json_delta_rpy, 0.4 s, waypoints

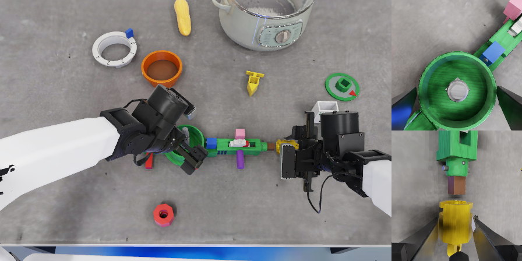R 324 -217 27, 50 27 -82, 85 1 52, 34. L 315 28 59, 37 -34 -86, -68 -74 0, 86. Camera 4 -1 706, 46 0 -89, 3 -100 2

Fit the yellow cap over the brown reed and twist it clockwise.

{"right": {"position": {"x": -0.1, "y": 0.2, "z": 0.1}, "rotation": {"roll": 0.0, "pitch": 0.0, "yaw": -0.1}, "grip": 0.00}, "left": {"position": {"x": 3.7, "y": -3.4, "z": -12.2}, "rotation": {"roll": -0.2, "pitch": 0.3, "yaw": -0.1}, "grip": 0.94}}
